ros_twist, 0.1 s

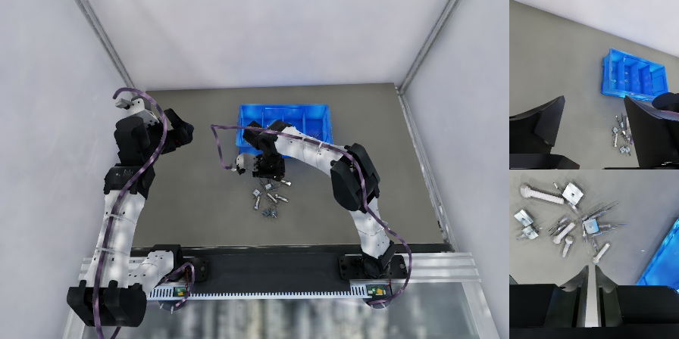R 290 -23 74, -3 10 -99, 100 2 -2, 9. L 332 267 300, 92 -14 -37, 2 -92 39, 84. Camera -149 21 952, 47 3 -88, -1 -100 -4

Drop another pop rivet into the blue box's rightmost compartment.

right_twist: {linear: {x: -0.014, y: 0.007, z: -0.017}, angular: {x: -0.03, y: 0.03, z: 0.03}}
right_gripper: {position: 0.009}
left_twist: {linear: {x: 0.000, y: 0.000, z: 0.000}, angular: {x: 0.00, y: 0.00, z: 0.00}}
left_gripper: {position: 0.084}
